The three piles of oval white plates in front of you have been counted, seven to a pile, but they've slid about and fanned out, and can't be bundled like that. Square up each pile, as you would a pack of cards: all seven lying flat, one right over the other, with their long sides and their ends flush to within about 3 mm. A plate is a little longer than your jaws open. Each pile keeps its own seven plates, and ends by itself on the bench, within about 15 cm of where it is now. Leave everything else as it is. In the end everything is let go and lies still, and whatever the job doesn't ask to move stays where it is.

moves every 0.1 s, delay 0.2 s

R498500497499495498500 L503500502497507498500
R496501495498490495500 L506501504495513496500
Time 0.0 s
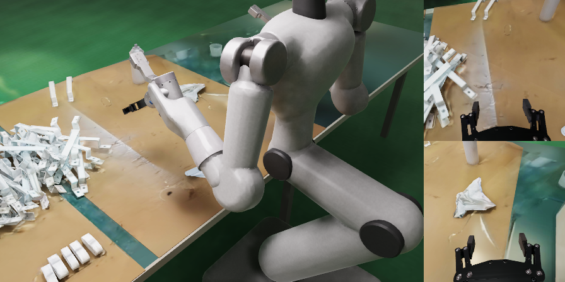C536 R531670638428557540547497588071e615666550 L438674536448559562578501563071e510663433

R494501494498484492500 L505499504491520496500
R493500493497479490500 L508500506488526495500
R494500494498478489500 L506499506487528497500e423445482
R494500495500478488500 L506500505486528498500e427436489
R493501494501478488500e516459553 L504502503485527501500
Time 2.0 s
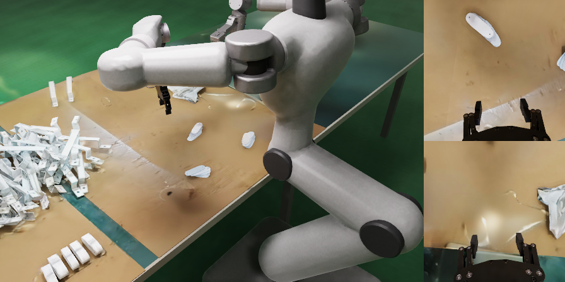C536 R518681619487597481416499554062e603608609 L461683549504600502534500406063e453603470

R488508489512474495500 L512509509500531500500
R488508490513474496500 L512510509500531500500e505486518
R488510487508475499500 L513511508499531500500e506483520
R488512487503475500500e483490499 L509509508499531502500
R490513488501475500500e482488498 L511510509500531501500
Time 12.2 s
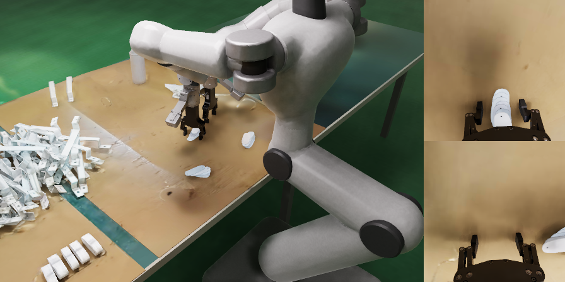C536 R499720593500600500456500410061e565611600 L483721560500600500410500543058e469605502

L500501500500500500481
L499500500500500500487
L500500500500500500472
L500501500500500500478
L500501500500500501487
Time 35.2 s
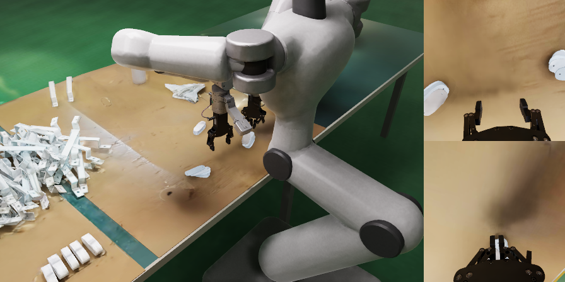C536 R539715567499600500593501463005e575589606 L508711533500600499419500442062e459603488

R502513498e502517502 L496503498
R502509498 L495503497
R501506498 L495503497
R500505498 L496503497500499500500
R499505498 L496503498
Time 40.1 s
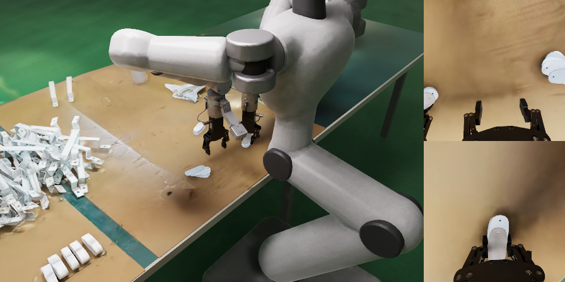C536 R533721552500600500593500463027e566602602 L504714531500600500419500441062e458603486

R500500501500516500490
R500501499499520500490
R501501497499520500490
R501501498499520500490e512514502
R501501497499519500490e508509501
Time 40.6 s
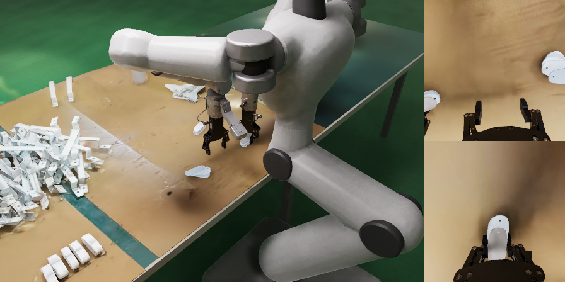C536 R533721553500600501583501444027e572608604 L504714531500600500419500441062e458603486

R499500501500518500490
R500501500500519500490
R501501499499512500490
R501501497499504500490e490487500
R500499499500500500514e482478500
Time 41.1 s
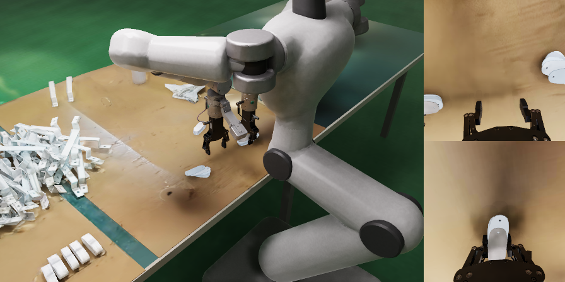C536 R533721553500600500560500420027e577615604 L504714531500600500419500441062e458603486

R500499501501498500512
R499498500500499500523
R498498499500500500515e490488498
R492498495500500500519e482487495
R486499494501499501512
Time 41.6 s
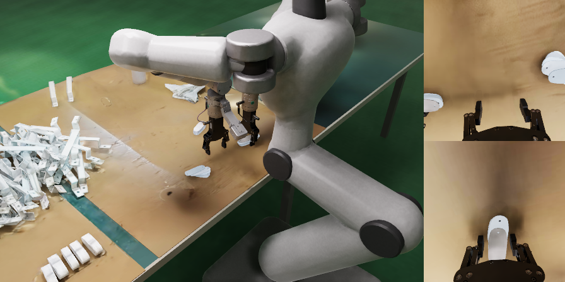C536 R534721552501600500558499419046e574611604 L504714531500600500419500441062e458603486

R485499493500499501506
R488500491
R493500494500500501486e486493494
R497501497500500501486e489491496
R498500501501499500479
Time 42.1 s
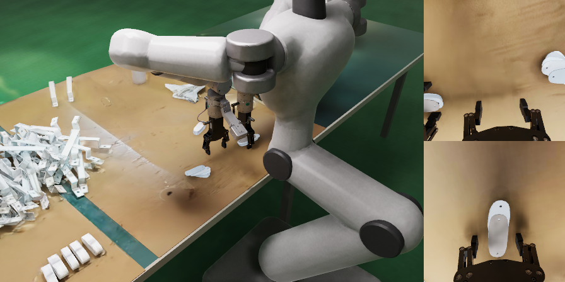C536 R529721549500600499558499419058e567608602 L504714531500600500419500441062e458603486

R500501499500500500487
R500501499500500500472
R500501500500500500478
R500501500500500500486
R501501500500500500491
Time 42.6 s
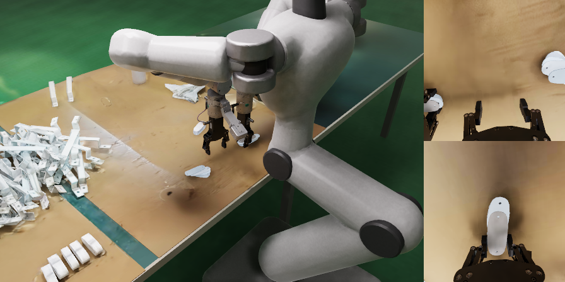C536 R528721549500600500559500419028e565606601 L504714531500600500419500441062e458603486

R501499500500500500513
R501498499500500500513
R501498500500500500524
R501498502500500500516
R506498506500500500520e504492503
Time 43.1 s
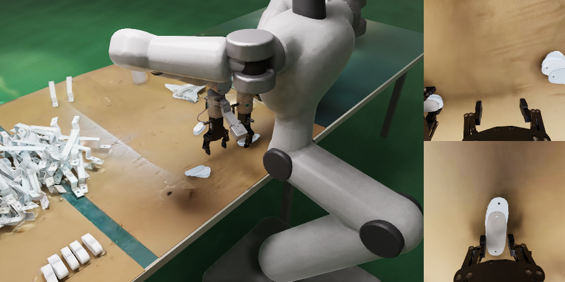C536 R529721548500600500559500419038e565606601 L504714531500600500419500441062e458603486

R512498510500500500512e509492506
R513498512500500500507
R511499511
R509499509
R507499507
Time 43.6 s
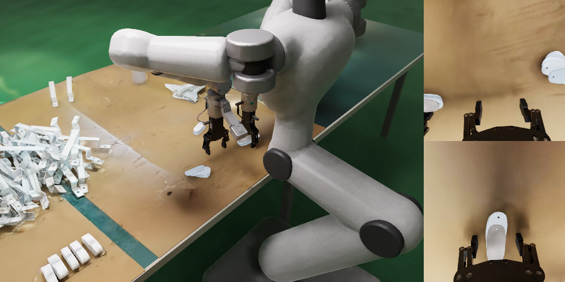C536 R533721552500600500559500419061e568604603 L504714531500600500419500441062e458603486

R506499506
R504499504e511503504
R503499504e511504504
R504500502
R504500502
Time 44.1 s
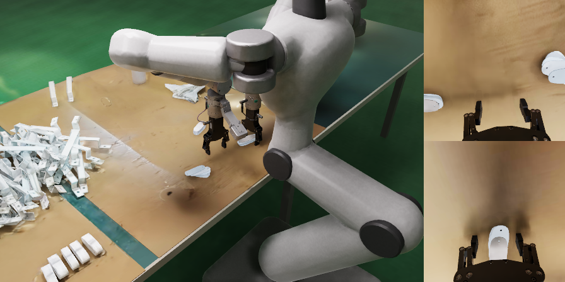C536 R537721555500600500559500419061e572603604 L504714531500600500419500441062e458603486

R503500501500500500486
R501500501500500500486
R500500500500500500479
R500501500500501500486
R501501500500501500472e505504501
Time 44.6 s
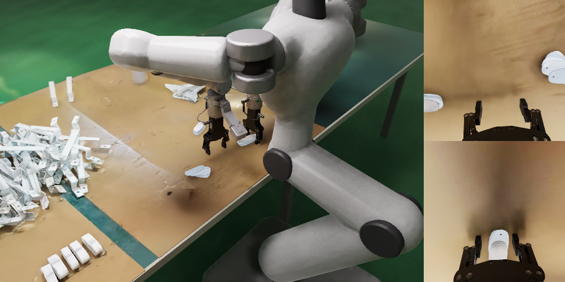C536 R538721556500600500559500419047e574604605 L504714531500600500419500441062e458603486

R500501500500500500478e505505501
R500500500500500500486
R500500500499500500490
R500500500499501500490
R499500500500501500490
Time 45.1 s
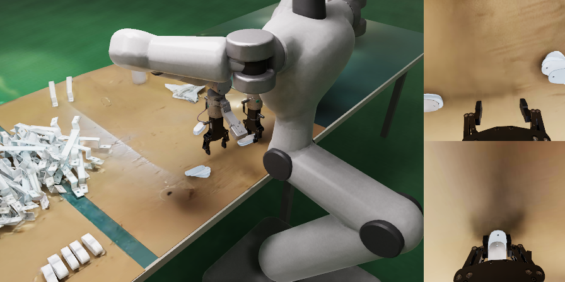C536 R538721556500600500559500419026e575605605 L504714531500600500419500441062e458603486

hold
hold
R500499500500499500514
R500498500500500500512
R501498502500500501517 L503503502
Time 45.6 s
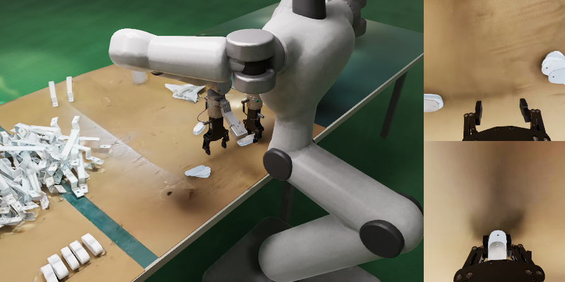C536 R538721556500600500559499419027e576605606 L504714531500600500419500441062e458603486

R501498504501500501510 L505507504
R511498509500500500506 L510510507
R517498513 L512511508
R515499512 L510508506
R511499509500501500493 L508506506
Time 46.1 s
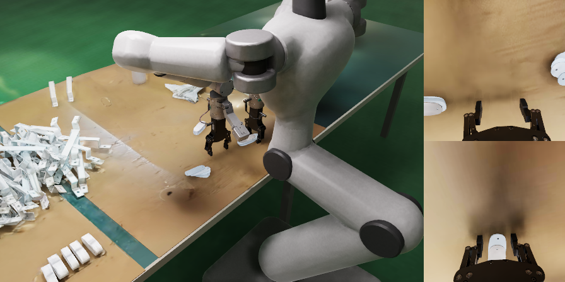C536 R541721557500600500559500420045e578604606 L507717532500600499419499441062e460605489

R510499509500501500493e518501504 L508505507
R510499508500501500495e519503504 L509505506
R508499504 L507504504
R504500501500500500469 L506502504
R502500500500500500469 L505501504
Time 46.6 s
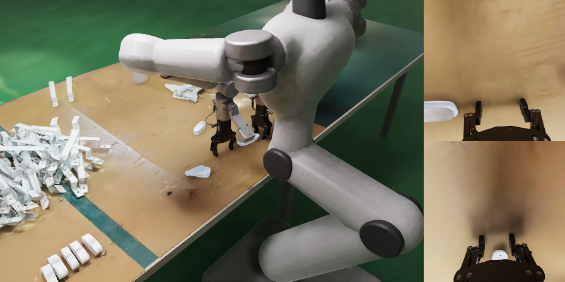C536 R546721562500600500559500419038e586603609 L511720535500600500419500441062e463609493

R501500500500500500479 L505501504
L505501504
R501502499e505506500 L505501504
R501504499e505508500 L504501503
R501503499 L502501501
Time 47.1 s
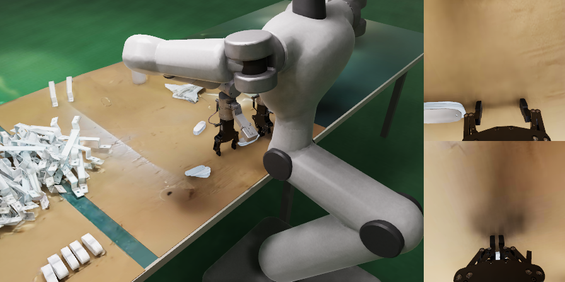C536 R547721562500600500559500419005e587604609 L514720537500600500419500441062e464610495

hold
hold
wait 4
R497500499
R496501498
R490501493
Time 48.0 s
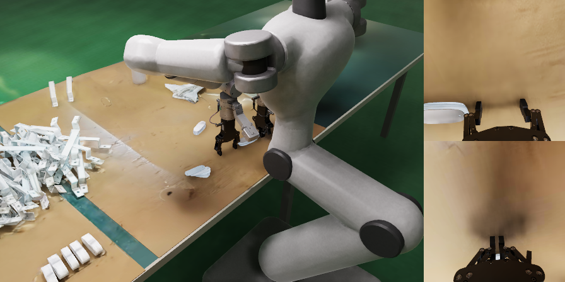C536 R547722562500600500559500419005e588605609 L514721538500600500419500441062e465611496

R486500490
R483500488
R484500488
R487500489
R490500491e482498495
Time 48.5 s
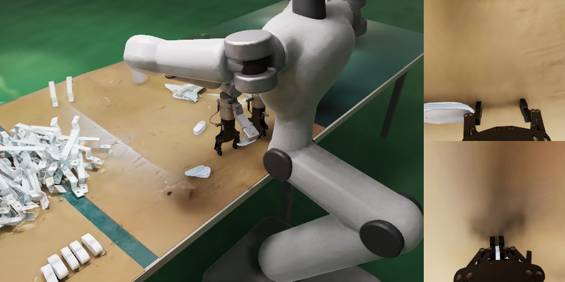C536 R542722559500600500558500419005e583607607 L514721538500600500419500441062e465611496

R496500496e487494497 L499500499
R498499502 L498500499
R500496503 L493499495
R502493502 L489498491
R502495502500500500540 L481497487
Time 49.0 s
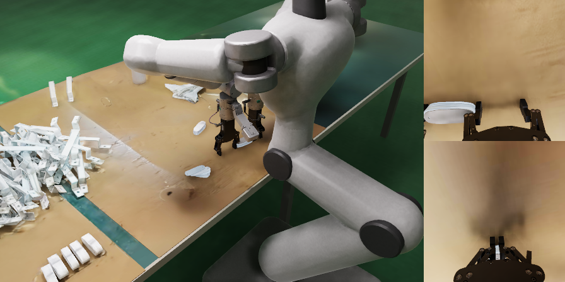C536 R539722556500600500558500419005e578607606 L514721538500600500419500441062e464610495

R501498502500500500540 L477497484
R497500499500500500534 L474497482
R494501496501500500514e488498496 L475497481
R490501494501499500495e484499495 L478498484e489497475
R489500494500499500491 L483499488e492500478
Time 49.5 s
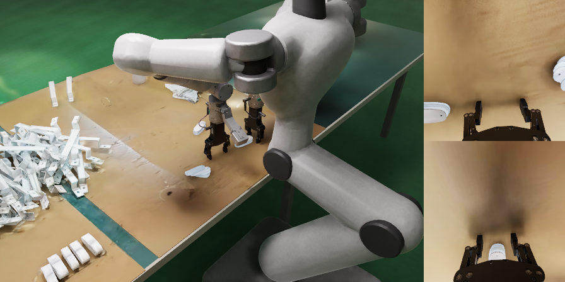C536 R539721556500600499558499419047e578606606 L504720530500600500419500441062e459607487

R493500496500500500493 L493500493
R497500498 L498500498
R500501499500499500493
R499501500500499500494
R500501499500500500488
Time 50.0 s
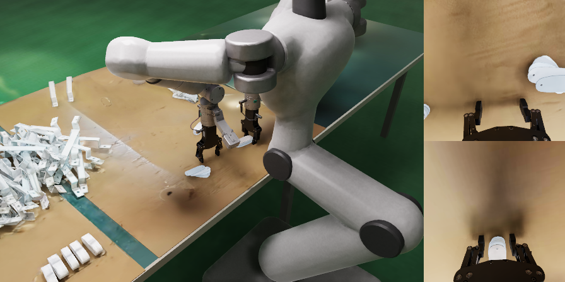C536 R536721554500600500558500419039e574606605 L498719526500600500419499441062e456606480

R500501499500500500491
R500501499500500500487e496497499
R500501500500500500491e496496499
R500500501501500500494
R500500501501500500495
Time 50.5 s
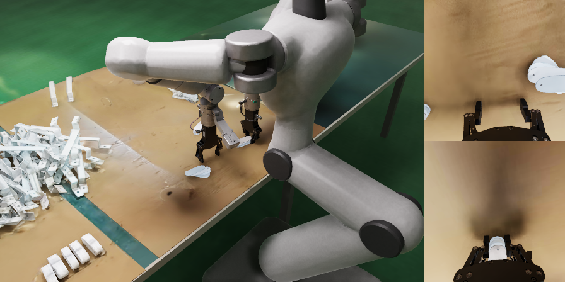C536 R536721554500600499559499419024e573606605 L498719526500600500419500441062e456606480

R500500501500500500495
R500499501500500500514
R500498501500500500510
R498497499500500500519
R496497497500500500512 Le499504496
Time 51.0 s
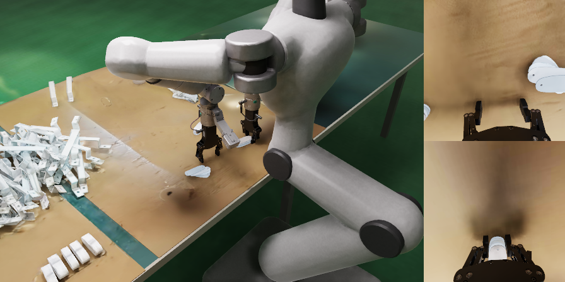C536 R536721554500600500559500419030e572606604 L498719526500600500419500441062e456606480

R484498488500500501509 Le499504496
R472499481
R474500479
R478501481e472499485
R480501483e472497484
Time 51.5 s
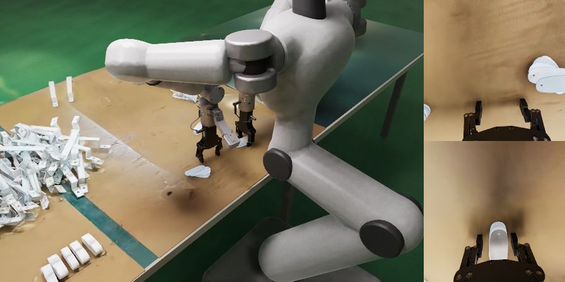C536 R529720550500600500558500419045e567607602 L498719526500600500419500441062e456607479

R485500491501499500494
R494500497500499500494
R498500499500499500489
R499501499500500500493
R499501500500500500487
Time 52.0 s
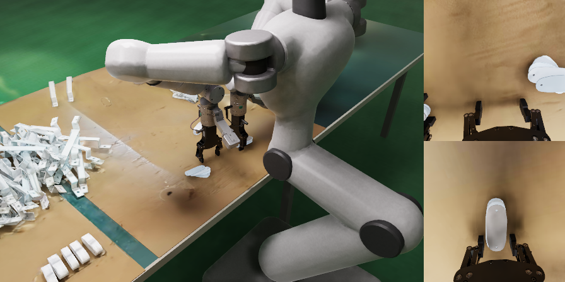C536 R523721545500600500559500419039e559607597 L498719526500600500419500441062e456607479

R500501499500500500491e496495498
R501501499499500500487e496495498
R500500500500500500492
R501500500500500500495
R500500499500500500495
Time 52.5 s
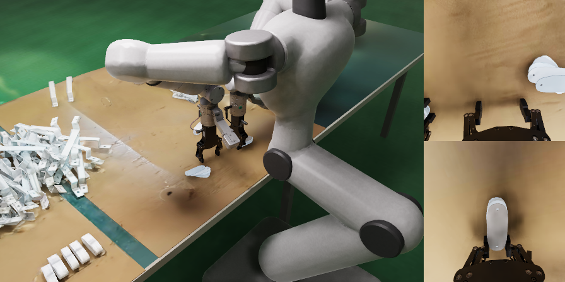C536 R523721545500600500559500419024e558606597 L498719526500600500419500441062e456607479

R500500498500500500495
R500499499500500500514
R500498500500500500511
R502497502500500500519
R504498503500500500513
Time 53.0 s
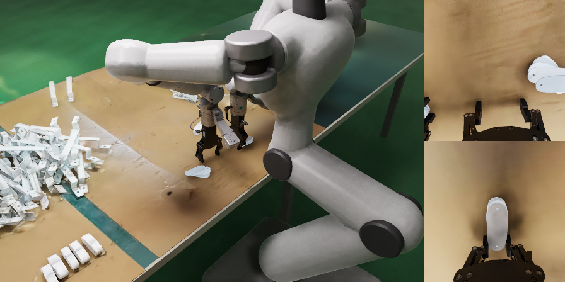C536 R523721545500600500559500419029e558605597 L498719526500600500419500441062e456607479

R513499511500500500508
R519499515
R520499517
R515499513
R510500509
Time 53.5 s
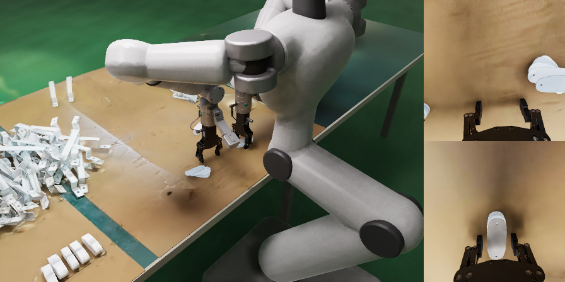C536 R528720548500600500559500419045e562604599 L498719526500600500419500441062e456607479

R508500507e513503507
R507500507e514504507
R508500504
R507500503
R507500504
